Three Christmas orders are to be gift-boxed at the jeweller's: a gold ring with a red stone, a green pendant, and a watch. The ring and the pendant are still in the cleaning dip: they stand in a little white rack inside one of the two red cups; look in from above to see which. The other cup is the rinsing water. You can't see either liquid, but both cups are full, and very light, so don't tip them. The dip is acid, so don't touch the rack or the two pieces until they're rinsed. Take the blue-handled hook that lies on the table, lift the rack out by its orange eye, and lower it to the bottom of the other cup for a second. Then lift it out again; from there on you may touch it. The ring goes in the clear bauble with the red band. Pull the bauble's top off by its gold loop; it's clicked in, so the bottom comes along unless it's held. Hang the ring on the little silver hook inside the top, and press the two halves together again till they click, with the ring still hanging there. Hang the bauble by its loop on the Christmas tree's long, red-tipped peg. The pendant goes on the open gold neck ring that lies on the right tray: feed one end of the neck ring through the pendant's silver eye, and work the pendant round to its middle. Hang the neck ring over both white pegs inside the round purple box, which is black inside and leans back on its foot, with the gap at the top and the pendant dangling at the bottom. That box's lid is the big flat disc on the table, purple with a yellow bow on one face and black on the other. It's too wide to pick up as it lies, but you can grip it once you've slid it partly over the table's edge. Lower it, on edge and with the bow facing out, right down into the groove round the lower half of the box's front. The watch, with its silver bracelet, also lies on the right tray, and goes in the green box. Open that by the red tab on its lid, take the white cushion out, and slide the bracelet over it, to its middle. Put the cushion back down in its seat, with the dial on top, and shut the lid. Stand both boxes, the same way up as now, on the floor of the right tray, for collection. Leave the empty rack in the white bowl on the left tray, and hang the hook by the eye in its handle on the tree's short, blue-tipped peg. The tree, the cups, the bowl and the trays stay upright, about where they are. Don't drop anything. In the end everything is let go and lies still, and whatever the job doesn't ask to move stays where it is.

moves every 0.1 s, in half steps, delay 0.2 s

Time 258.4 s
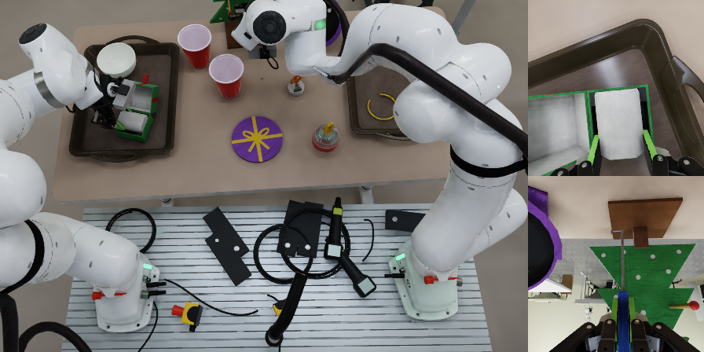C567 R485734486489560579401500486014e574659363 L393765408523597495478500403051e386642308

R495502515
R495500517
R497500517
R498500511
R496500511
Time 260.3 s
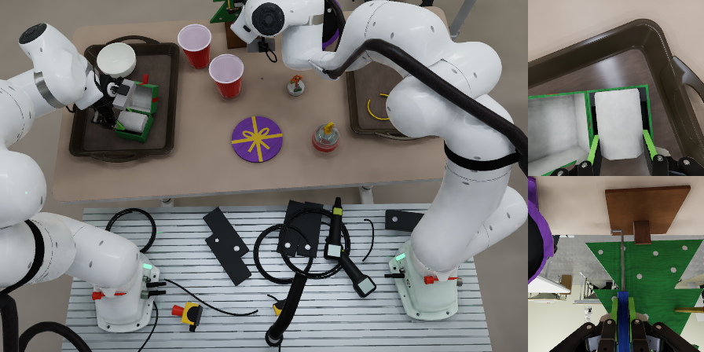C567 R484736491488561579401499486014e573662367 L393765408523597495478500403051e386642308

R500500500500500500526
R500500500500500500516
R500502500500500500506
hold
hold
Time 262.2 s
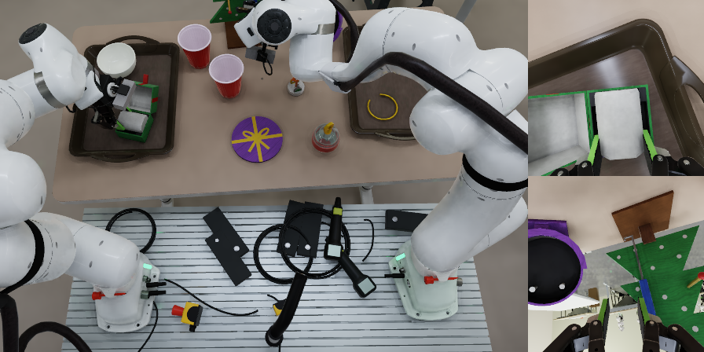C567 R495730477497565576403480514040e579652354 L393765408523597495478500403051e386642308

R568518463490548532505
R568516463492550532506
R566516463494550532500
R566516461494550532505
R564518462494550532500
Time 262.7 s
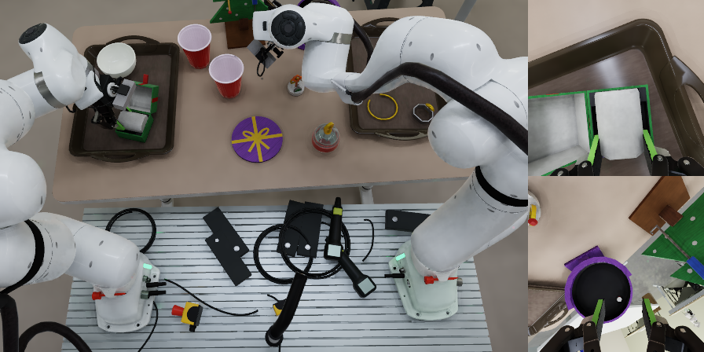C567 R512735468509572569430455556053e584648346 L393765408523597495478500403051e386642308

R565518464495550529505
R565518464497552529500
R564516462497552529505
R566514461497552529500
R564516462497552529505
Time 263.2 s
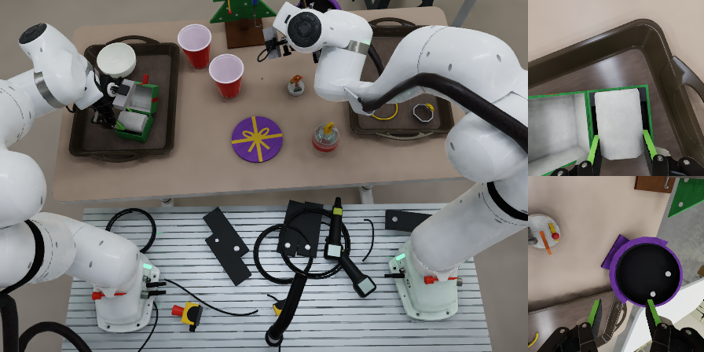C567 R529739459518578560479444580060e589645338 L393765408523597495478500403051e386642308

R562518462497554527500
R563518464499554527505
R563516464499554527500
R562516462501554526505
R562516462500554524500
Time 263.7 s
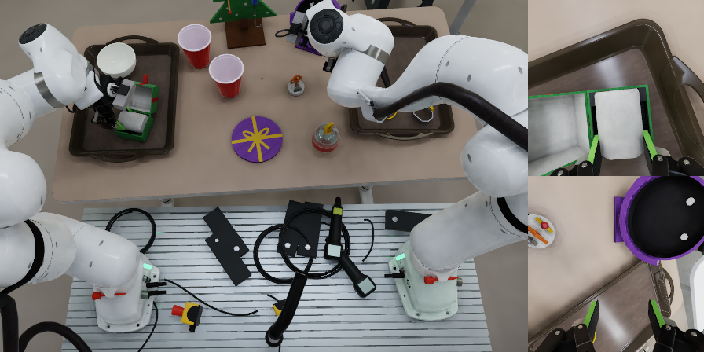C567 R545744450524584548535446577068e594643331 L393765408523597495478500403051e386642308

R560516463500554522505
R563516464500554522500
R563514464502554522506
R560516463502554522500
R560516463502556522500
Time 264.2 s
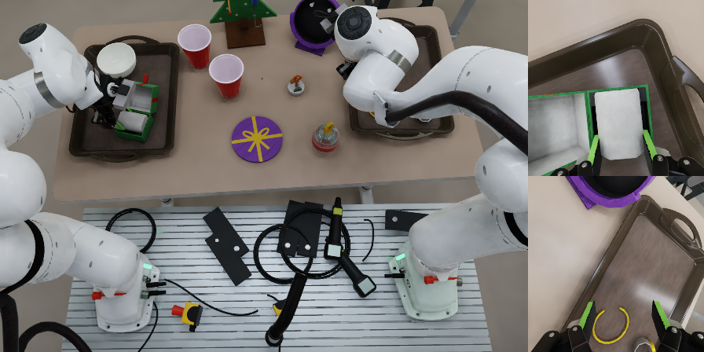C567 R562748442526589536578458546075e598642323 L393765408523597495478500403051e386642308

R561516464502556522500
R561516464502556520500
R558516463502556520500
R558516463501556518500
R558516463501556518500
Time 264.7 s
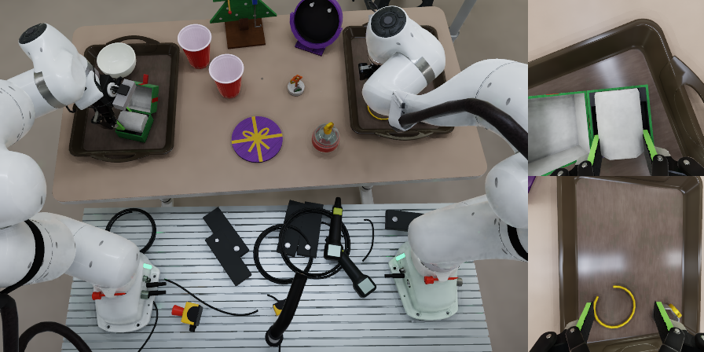C567 R577752433525594525597475497079e601642316 L393765408523597495478500403051e386642308

R558516463501556518500
R557514465501556518500
R559514465501558516500
R557516465501558516500
R557516465501556516500
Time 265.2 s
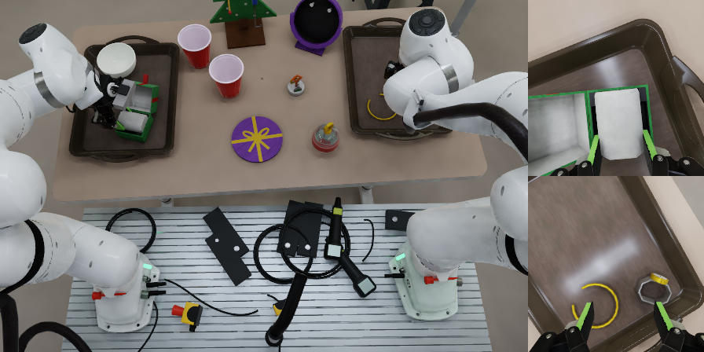C567 R593756424519597515584491447079e603642309 L393765408523597495478500403051e386642308

R557516465501556516500
R533508478502532510500
R509502492500508502500
R492500499
hold
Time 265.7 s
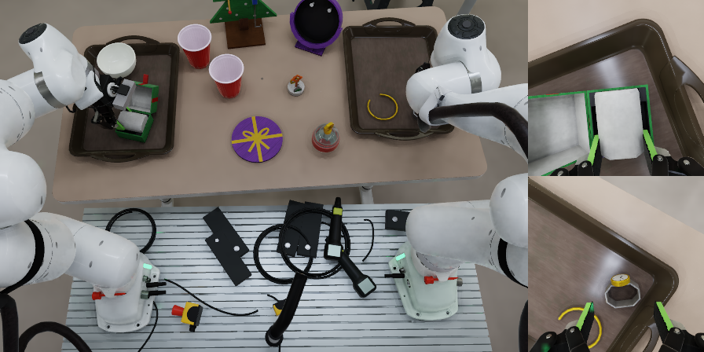C567 R606759418513599509556500417079e602643304 L393765408523597495478500403051e386642308

hold
hold
R500526498500492500500
R498546498500486500500
R498542500500490502500
R498530502500492500494
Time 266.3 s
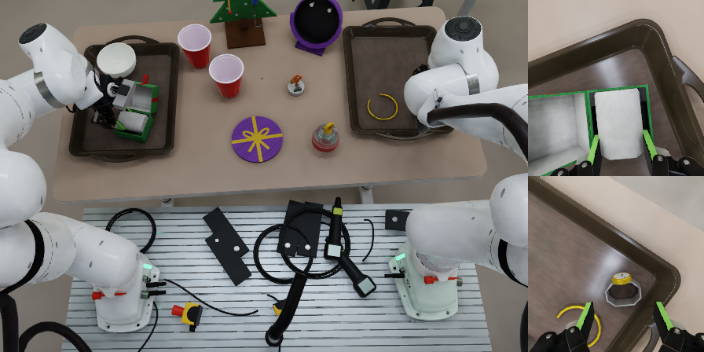C567 R605763417513599509560499420079e602643306 L393765408523597495478500403051e386642308

R500520502502492500494
R498530500502492500500
R500520500
R502512502
R502510502
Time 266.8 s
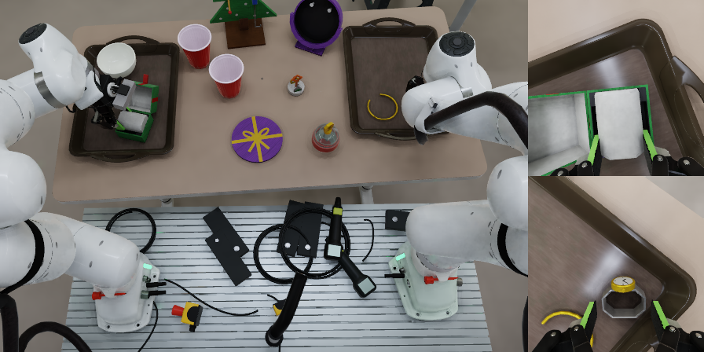C567 R605770417513599510564500423072e602642311 L393765408523597495478500403051e386642308

R500516502
R501516504
R503514504
R503514504
R500510502
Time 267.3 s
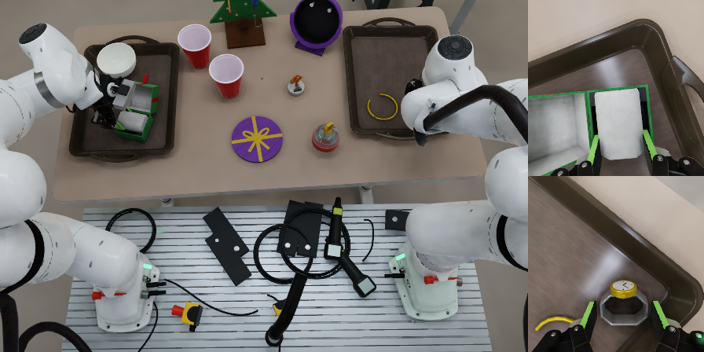C567 R605773417513599510565500424072e602642314 L393765408523597495478500403051e386642308

hold
hold
R500498500500500500460
R500498500500500500460
R500498500500500500460
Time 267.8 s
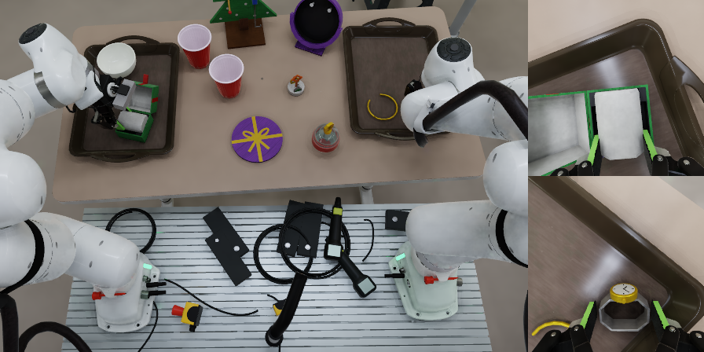C567 R605775418513599510565500424070e602642316 L393765408523597495478500403051e386642308

R500500498500500500460
R500500498500500500460
R500500500500500500460
hold
hold
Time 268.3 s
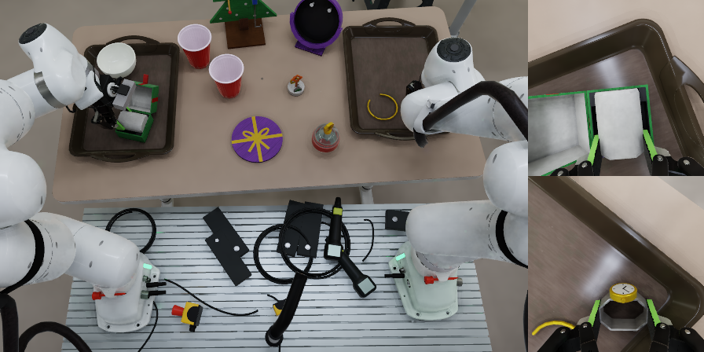C567 R605775418513599510565500424059e602642315 L393765408523597495478500403051e386642307

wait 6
R498454500 L500488500
R496408499 L500476500
R469398496491484508490 L500460500
R443432490482466513490 L500456498
R420474498476456523490 L504444497
R419480503478452522490 L510432498
R416478499480452526490 L553434498500488500490
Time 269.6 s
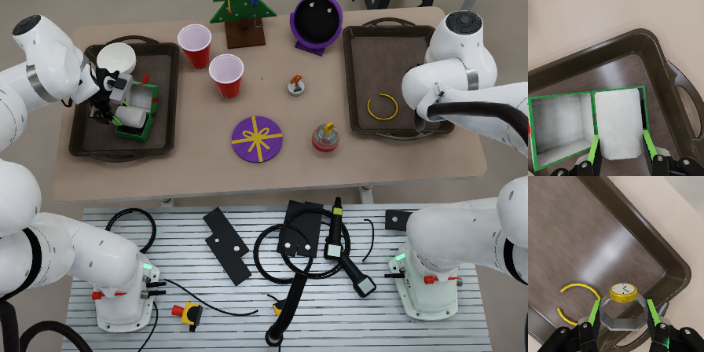C567 R597758417506600504576499435059e605643306 L394758408524597495478500403051e385643303

R418478499483452528490 L589450500500478500490
R418478499485452531490 L616464499500476500490
R421480500490454532490 L610466502500474500490
R420480498494454536490 L606462503500474500490
R422480498495454538490 L610460502502476500490
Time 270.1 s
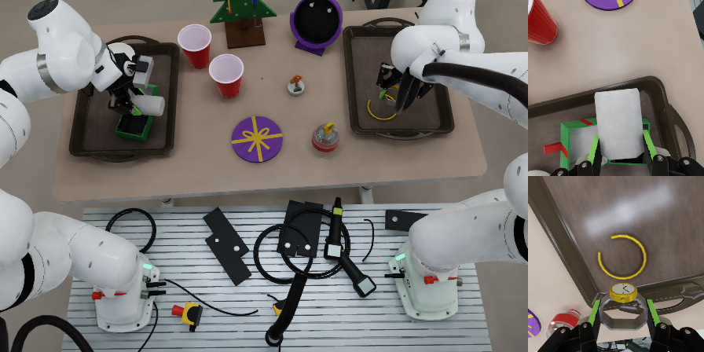C567 R576752417484598486596512475059e608642316 L412744408524597498492499400051e385643295

R423478500497456537490 L613462504502476500490
R423480502499456537490 L608462503502476500490
R425480502503458540490 L608462503500476500490
R427480501508460543490 L609462505500474500490
R427480501510464545490 L609464506500474500490
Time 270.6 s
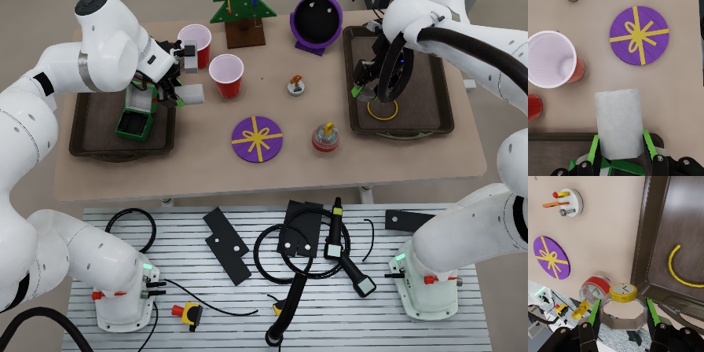C567 R555747416461588473589543514059e607642326 L441734408524597504515500401051e388643294

R427480499512464543490 L609464506500476500490
R427480501514466544490 L566478504500486500490
R427480501516468544490 L519492505
R429480501518470545490 L487504504
R429482501521472547490 L494498501
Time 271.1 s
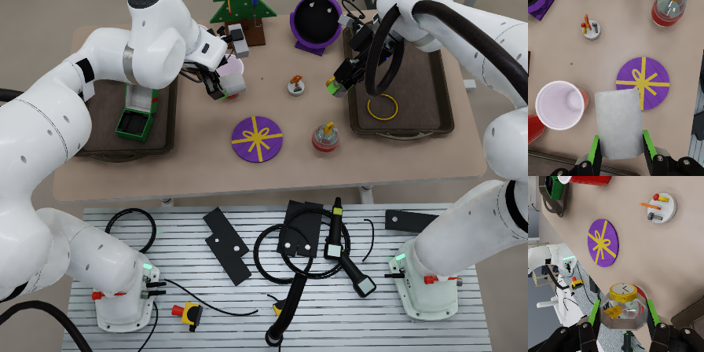C567 R536741416440572465555569547059e603643333 L464727409523597507532500405051e393643297

R429482503523476547490 L504498497
R431482500525478546490
R431480500527480548490
R431480500529484548490
R431484502531488547490
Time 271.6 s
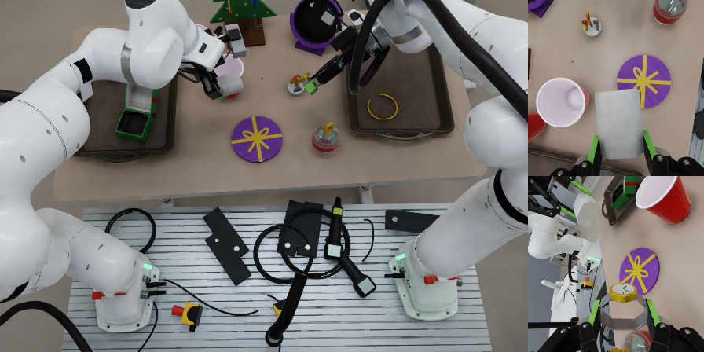C567 R517736415423551461511570571059e597644340 L463727409523597507532500405051e393643297

R431482500531488547490
R431482500533490547490
R434482504533494547490
R431482502535500544490
R433482500537502544490
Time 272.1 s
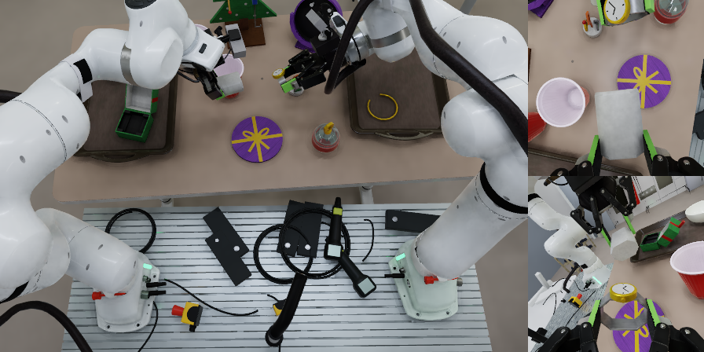C567 R499731415411525463476543587059e590647346 L463727409523597508532500405051e392643297

R433482500537504544490
R435482500537504544490
R462492503521504525490
R490500502505502507490
R507496503
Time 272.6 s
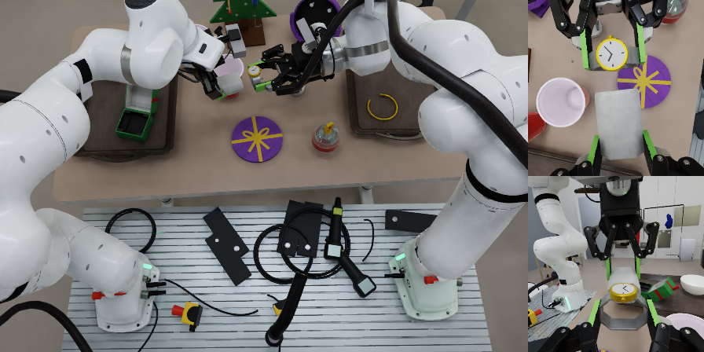C567 R482726415405501468468502595059e583650351 L463727409523597508532500405051e393643297

R504496501
hold
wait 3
R493500495
R484498493
R480498491500498500490
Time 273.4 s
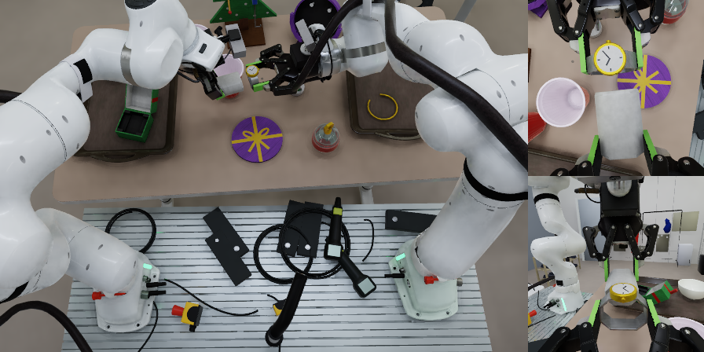C567 R482726416405499469469500595059e582650352 L463727409523597508532500405051e393643297

R479500494
R481500497
R481502497
R483500497
R484500499
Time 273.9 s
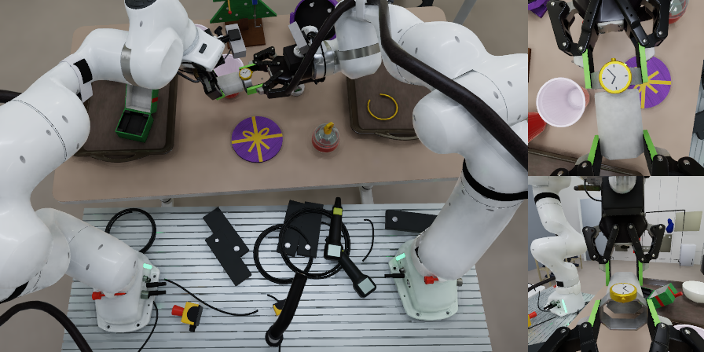C567 R477726413405499468468500595059e581651352 L463727409523597508532500405051e393643297

R483500497
R481500495
R479500496
R475500494
R475502494
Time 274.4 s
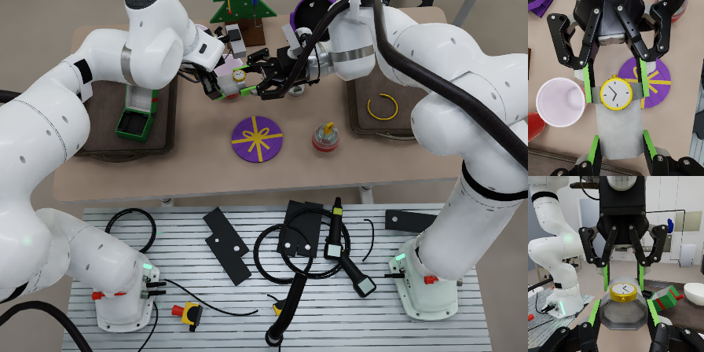C567 R473726412405499468468500595059e580651351 L463727409523597508532500405051e393643297

R479502496
R485502497
R485502497
R483502497
R483502497
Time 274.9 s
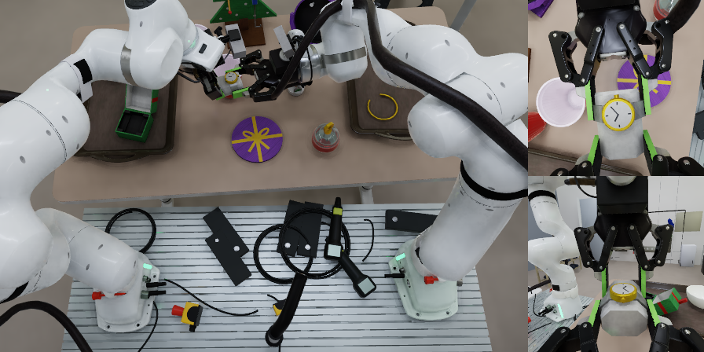C567 R468726411405499468468500595059e578651351 L463727409523597508532500405051e393643297

R487502498
R494502499
hold
hold
hold
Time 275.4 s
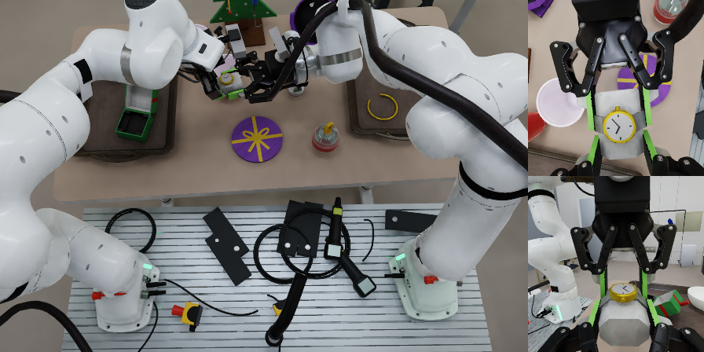C567 R466726410405499468468500595059e578651351 L463727409523597508532500405051e393643297

hold
R498502500500500498517
R498502502500500498517
R498500502500500500517
R500498500500500500511
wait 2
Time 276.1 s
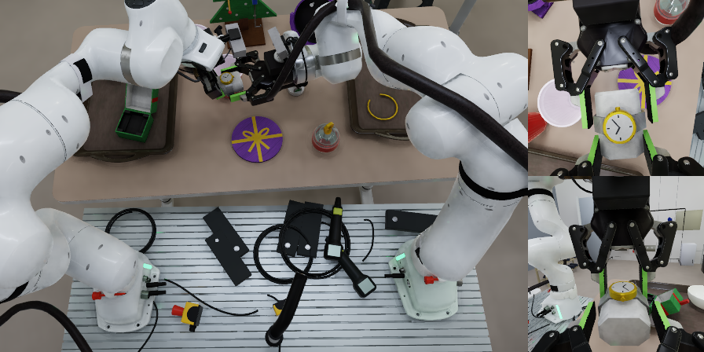C567 R466726410405500468468500595075e578652351 L463726409523597508532500405051e393643297

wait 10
R526500509
R552500519
R571498524 L485500497
R568500518 L472500491
R576514515493510485493 L461500489
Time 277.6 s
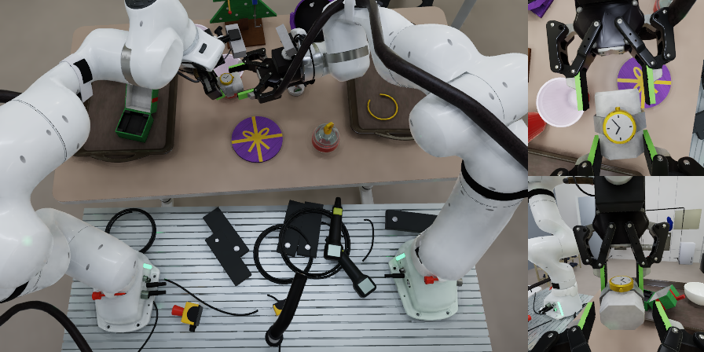C567 R473726413405501469469500595076e580650350 L463727409523597508532500405051e392643297

R593524518488520470493 L464500490
R606524515487528460487 L444514496500510500490
R604524511486528458492 L420528498500518500490
R600538512486528456487 L405536501500520500490
R600536512484526458492 L413534500502522500490
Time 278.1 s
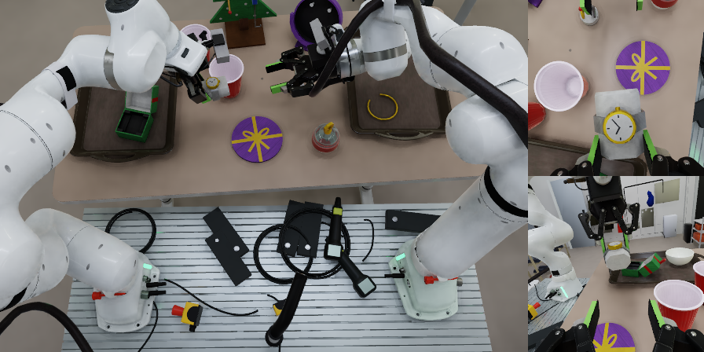C567 R496731418404520482485514598064e593645342 L452729407523597506528500404051e389643292

R602532514484526458487 L417532501500522500490
R603534516484528456492 L413534504500520500490
R600534514484528456487 L411532504500520502490
R600534512484528456492 L415534503500522502490
R604536511484528456487 L413536504500522500490
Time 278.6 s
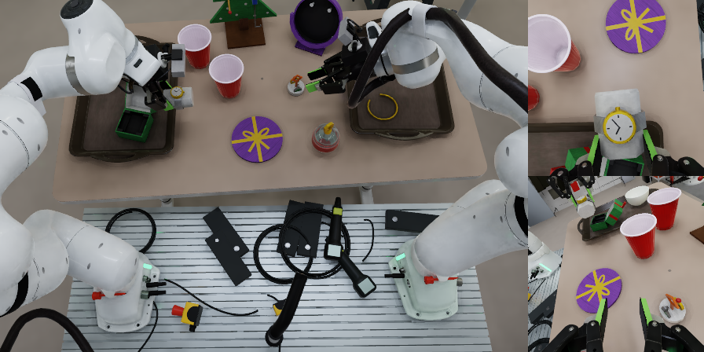C567 R523741423416555501519528594044e606642326 L429738407524597502508500400051e385644291

R604536513484528456492 L413536504500520500490
R604534511484526456487 L413534502500520500490
R604534513484526456492 L415532503498522500490
R604534513484528456494 L412534506498522500490
R604534513483528454500 L412534506498522502490
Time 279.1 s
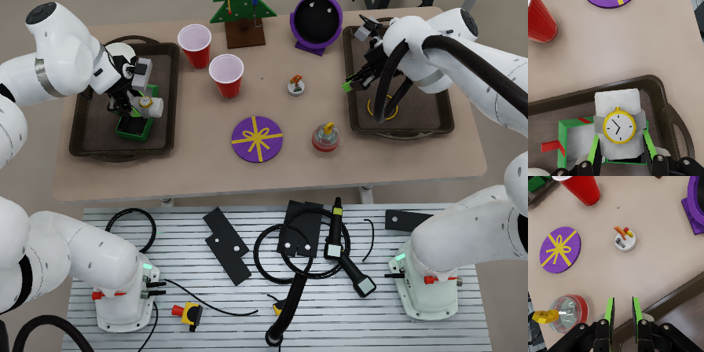C567 R550750427446583509553526581024e608642318 L407747407524597498489501401051e383644295

R606536513482528455500 L450520503500512500490
R604536515482528455500 L484504501
R607534517482528457500 L507496503
R604534515484528456500
R561520509489516474500
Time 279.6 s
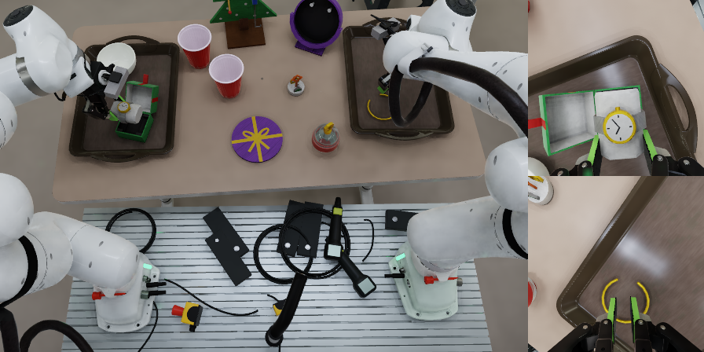C567 R578759430485599505579509560021e602642320 L393752408524597495477500403051e383643300

R517506505496504491500
R492496499
R499500496
R501502496
hold
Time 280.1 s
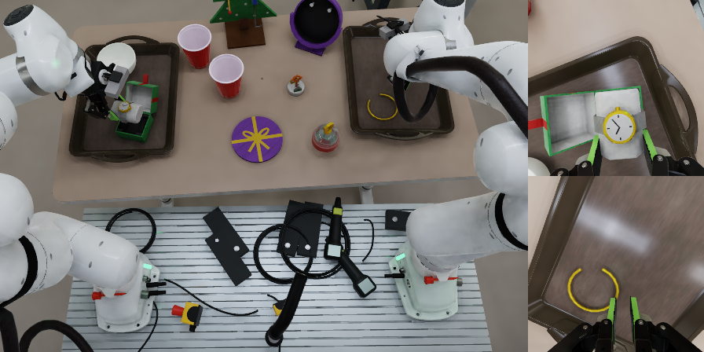C567 R588762432501600501585499552021e600642326 L393752408524597495477500403051e383643300

hold
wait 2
R495520497500502500500 L498524498
R493536493 L498542498
R493542493 L500550500
R493534497500502500500 L503534504
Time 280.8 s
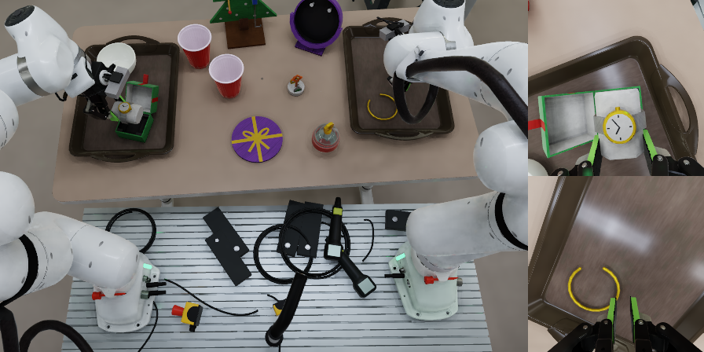C567 R588764431500600500586500552021e599642326 L393754408524597494478499403051e383643301

R495524497 L502520502
R496524499502502500500 L500516502
R498516500 L500512500
R498512500 L500510502
R500510500 L500514500
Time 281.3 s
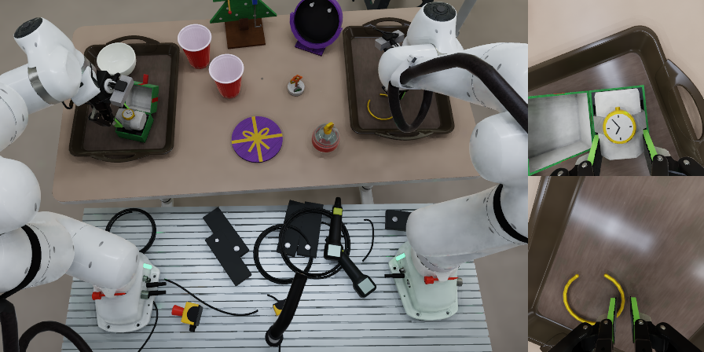C567 R587771430500600500586500551021e599642330 L393761408524597494478499403051e385643305

R500512500 L500516500
R500514502 L502516502
R500512502 L500512502
R500512502 L500512500
R500508500 L500508500
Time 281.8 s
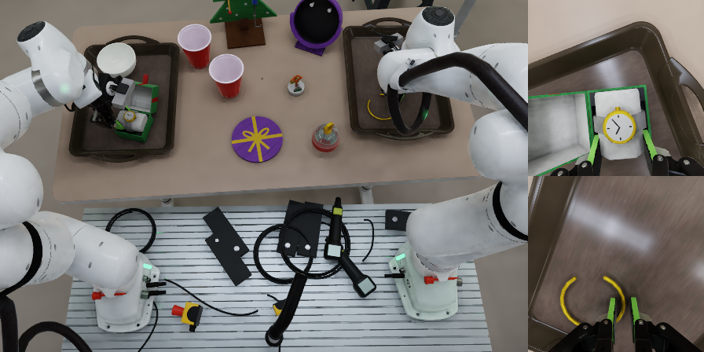C567 R587774430500600500586500550021e599642331 L393764408524597494478499403051e385643307

R500504500
R498502500500500500479
R500502500500500500479
R500502500500500500483
R500502500500502500494
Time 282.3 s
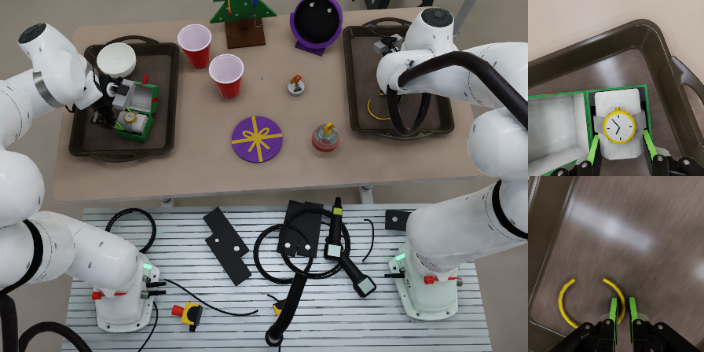C567 R587775430500600500586500550012e599643332 L393765408524597494478500403051e385643308

R500502500500502500494
R500502500500500500494
hold
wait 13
R498472500 L500502500500500502514
R496442501 L500502500500500502514
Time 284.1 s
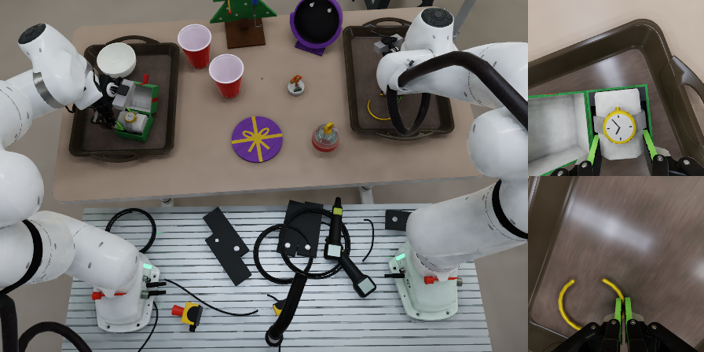C567 R587775430500600500587500550006e599642331 L393765408524597495478500403051e385643308

R494416499 L500502500500500500514
R497442496 L500500500500500500507
R469478498498504500494 L498496500
R441496501500508500494
R419486503500508500494
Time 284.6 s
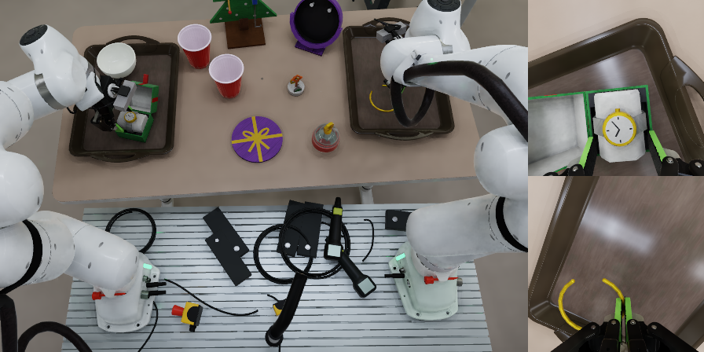C567 R585763430500600500587500550006e599642325 L393766408523597495478500403065e385643308

R427484501500508500494
R433490502498510500494
R429494503500510500494
R455494500
R457492500500504500494 L500470502
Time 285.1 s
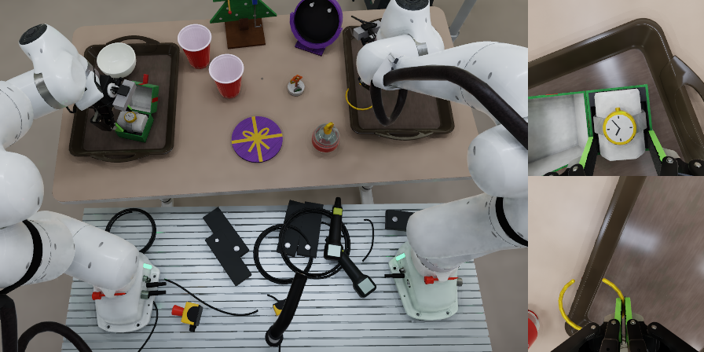C567 R567762430500600500590500543006e597642328 L393766408523597495478500403065e385643307

R450490503500506500494 L501440504
R425490502500508500494 L501420504498500500500
R451492501500506498494 L500450500
R460492501500506498494 L508476519492500510482
R445492502500508498494 L515482538487500519482
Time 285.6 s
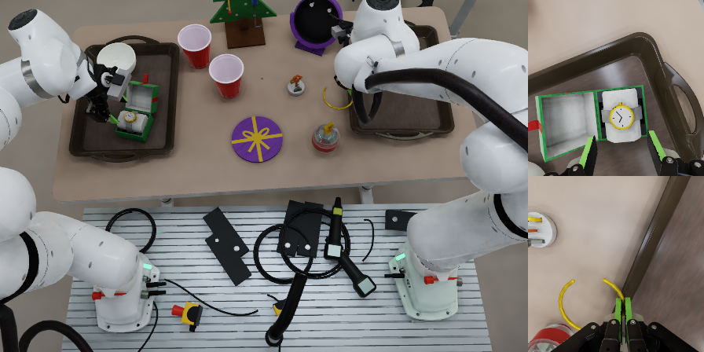C567 R552762430500600500592500538006e594643331 L393754408523597495477500403065e384643303

R421492500500508500494 L520470555482502522485
R454492502 L513478536488502512495
R464492505500506498494 L508484533488502510482
R450490503500508498494 L513486540486502515482
R421490500500508498494 L523480561481502520485
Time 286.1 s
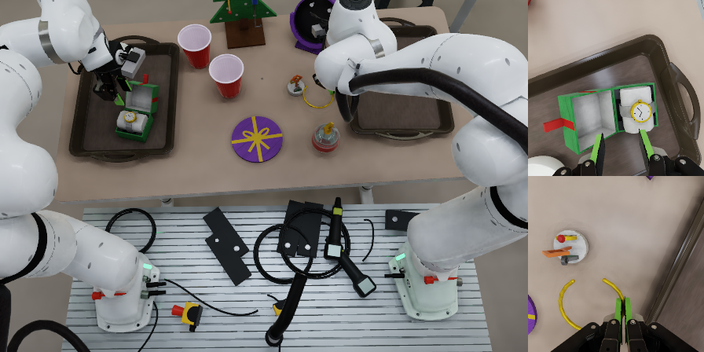C567 R539762430500600501594500533006e591644336 L396749417511598484477487404045e390643315

R453492500 L518490545486502513495
R492492503 L512496541487502508480
R509492502 L515498548483502509480
R504492499 L529502572478502514483
R502492498 L534522575476502515485
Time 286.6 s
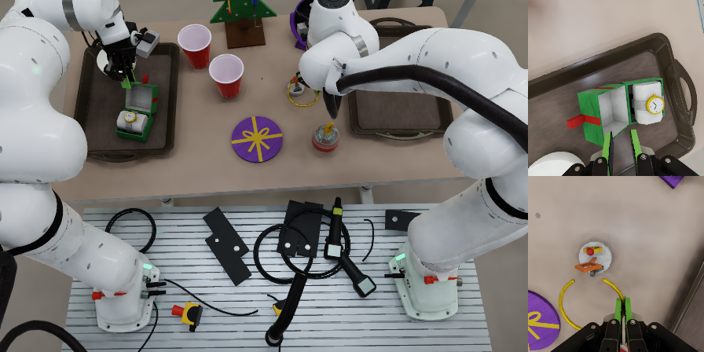C567 R529761431500600500596500529006e589645340 L400746427499596472478473406020e398646331

R502492498 L526528564479502510493
R502494498 L521532557479500506495
L516522542486500503500
L513534526488500502500
L510546512488500502500
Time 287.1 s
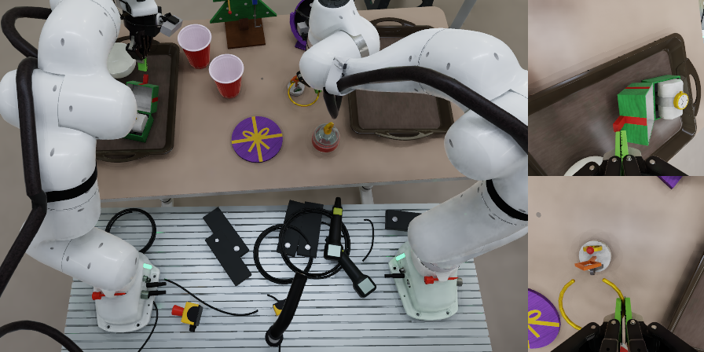C567 R529760430501600500596499529006e589645339 L406752442489588454480453414000e409661357

L505554495490500502500
L501550486
L497492470509500496500
L494456467517500495500
L493440463524500496500
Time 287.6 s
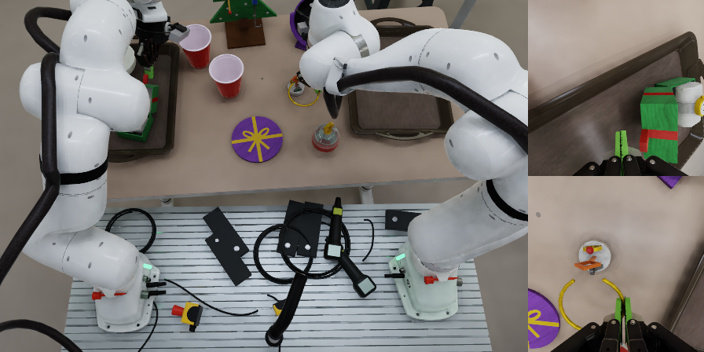C567 R529760430501600500596499529006e589645339 L407762442488585449480448417000e409665361

L493448461528500495500
L492460455531500494500
L489460449531500492500
L487468441531500492500
L487474441531500494500
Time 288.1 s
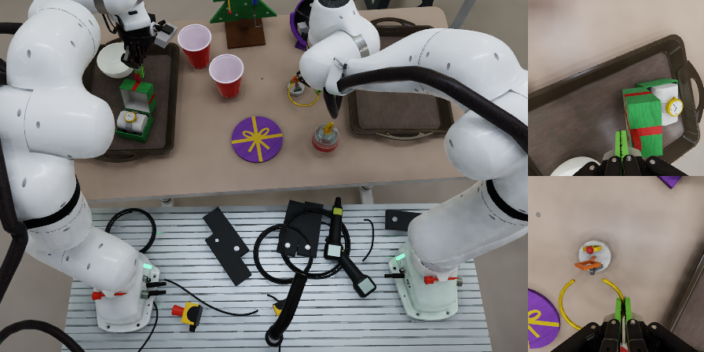C567 R529760430501600500596499529006e589645339 L405748433493595469478468408000e402650339

L488486435531500494500
L488494433529500493500
L486510433521500494500
L484520436516500497500
L488534443508500501500
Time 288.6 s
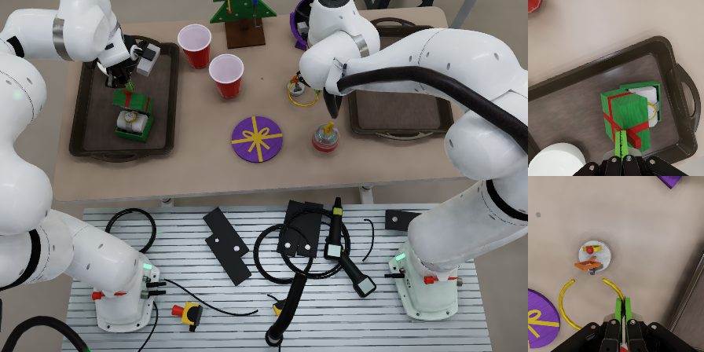C567 R529760430501600500596499529006e589645339 L401742417499600495477495403000e388642306

L490542447
L492548459
L495548470
L496538480
L495528485
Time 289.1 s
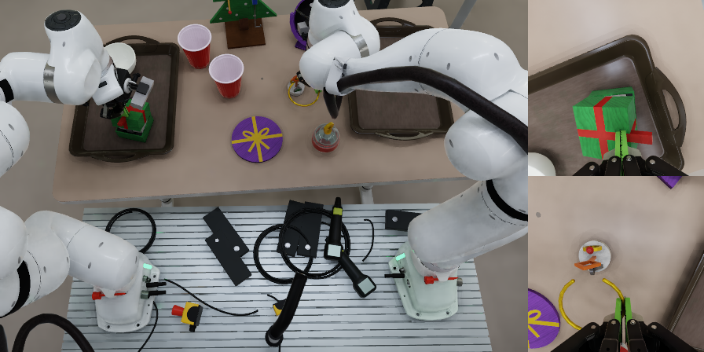C567 R529760430501600500596499529006e589645339 L398751403499600499477499403000e382644291

L495494495502500498500
L494470499499500496500
L485474509496500480519
L479490516492500465519
L467510522490500457533
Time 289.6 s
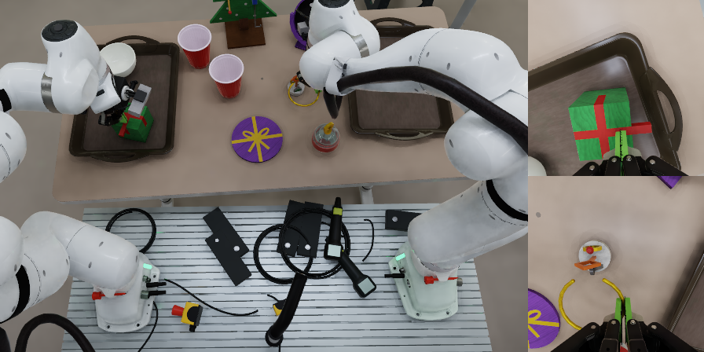C567 R529760430501600500596499529006e589645339 L396751401502600500478500403002e381645290

L472508523491502461524
L476504525491502461532
L472506523491500461523
L472506523492500465531
L480504522493502471523
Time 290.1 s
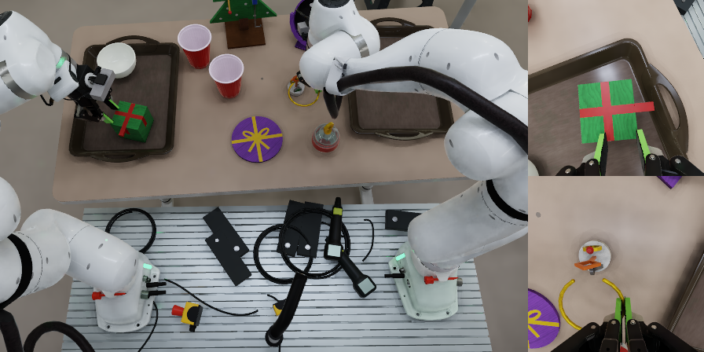C567 R529760430501600500596499529006e589645339 L389752405536593492478500402044e379644301

L485502519493502475514
L490502512497500486505
L492502510498500488517
L494500509498500488517
L484502511497500484514
